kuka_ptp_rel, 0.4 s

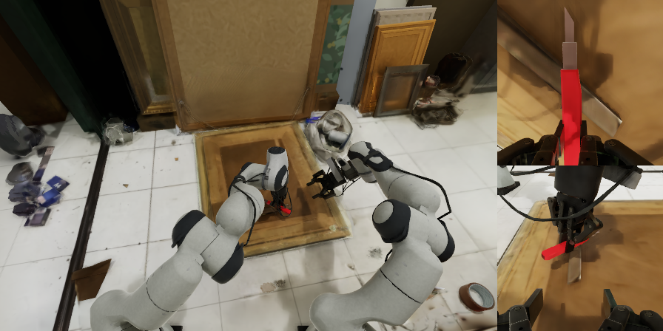R joints -44 48 31 -87 24 100 -129, 601 -335 146, -17 80 -57, 98 21 0, 70. L joints -54 54 25 -69 -37 112 -78, 545 -186 88, -18 -14 -97, 82 -57 -7, 19. Camera -44 -19 1165, 62 -1 -79, 0 -100 1

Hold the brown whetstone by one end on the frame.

R: PTP_REL {A1 -0.02, A2 -0.10, A3 -0.03, A4 0.00, A5 0.07, A6 0.01, A7 -0.02}
R: GRIP(70.0)
L: PTP_REL {A1 -1.41, A2 1.20, A3 3.44, A4 -0.46, A5 -0.82, A6 3.19, A7 -14.50}
L: GRIP(0.4)
